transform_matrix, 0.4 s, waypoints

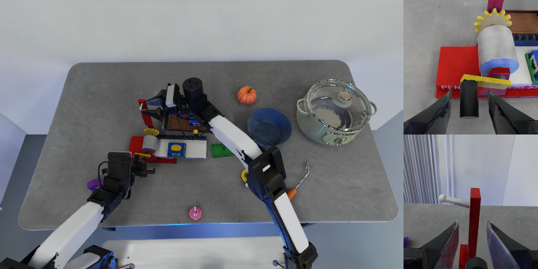R 465 179 233, 6 99 -13, 100 -6 2, 27. L 331 227 103, 76 -5 -65, -5 -100 1, 36. Camera -2 3 914, 47 -1 -88, -3 -100 0
right matrix: -0.010 0.998 0.058 0.465 0.133 -0.057 0.990 0.179 0.991 0.018 -0.132 0.233; gripper: 0.027
left matrix: 0.647 -0.053 0.761 0.331 -0.025 -0.999 -0.048 0.227 0.762 0.012 -0.648 0.103; gripper: 0.036

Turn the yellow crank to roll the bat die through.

right matrix: -0.003 0.998 0.062 0.466 0.134 -0.061 0.989 0.179 0.991 0.011 -0.134 0.228; gripper: 0.014
left matrix: 0.647 -0.061 0.760 0.335 -0.037 -0.998 -0.049 0.226 0.761 0.004 -0.648 0.097; gripper: 0.032
